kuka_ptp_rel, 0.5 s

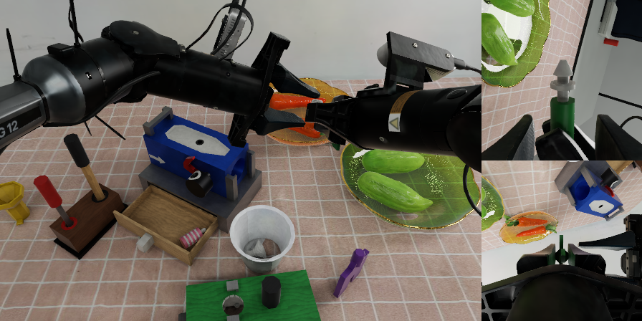R joints 31 80 -61 -13 22 42, 367 -91 238, 73 35 -59, -16 92 35, 16. L joints -24 106 -90 -68 50 -12, 383 -56 254, 22 -88 -43, 24 -38 89, 35. Camera 13 19 529, 70 1 -71, -1 -100 -3

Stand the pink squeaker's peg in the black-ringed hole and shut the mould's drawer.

R: GRIP(0.0)
L: PTP_REL {A1 2.88, A2 -6.17, A3 3.95, A4 12.92, A5 6.40, A6 2.63}
L: GRIP(36.0)
